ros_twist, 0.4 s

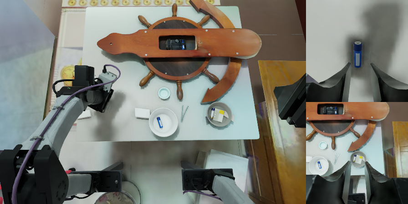R 246 -271 445, 82 -6 -57, -4 -100 5, 25. L 316 210 33, 24 -16 -96, -48 -88 3, 32. Camera 148 -1 768, 23 -1 -97, -1 -100 1

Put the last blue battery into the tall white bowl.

right_twist: {linear: {x: 0.000, y: 0.000, z: 0.000}, angular: {x: 0.00, y: 0.00, z: 0.00}}
right_gripper: {position: 0.024}
left_twist: {linear: {x: -0.001, y: -0.001, z: -0.027}, angular: {x: 0.00, y: 0.00, z: 0.01}}
left_gripper: {position: 0.032}
